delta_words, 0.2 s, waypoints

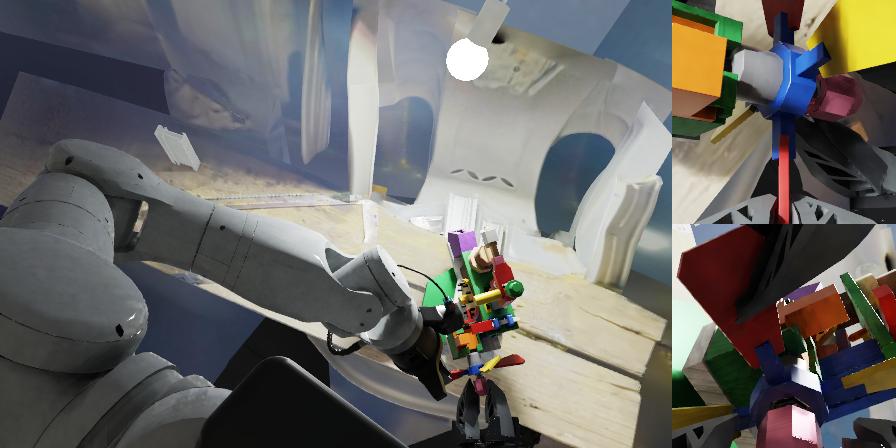R 217 876 51, 1 8 100, 41 -91 6, 45. L 158 867 68, 51 80 -31, 26 -49 -83, 3. Camera 972, 0 94 33, 100 0 0

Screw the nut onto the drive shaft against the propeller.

R right 1 down 1 near 2 tipaway 0 close 45 L right 0 close 3
